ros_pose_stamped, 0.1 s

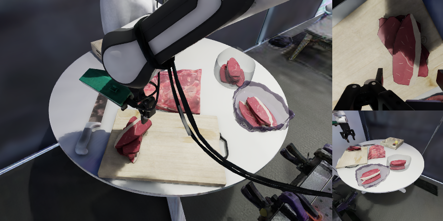R 619 289 140, 0 0 -100, 97 23 0, 80. Camera 227 501 606, 54 -46 -71, -62 -78 3
pose: {position: {x: 0.6188, y: 0.2892, z: 0.1396}, orientation: {x: -0.620, y: -0.785, z: 0.000, w: 0.002}}
gripper: {position: 0.0797}

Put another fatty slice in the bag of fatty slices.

pose: {position: {x: 0.6210, y: 0.2900, z: 0.1396}, orientation: {x: -0.621, y: -0.784, z: 0.001, w: 0.001}}
gripper: {position: 0.0796}
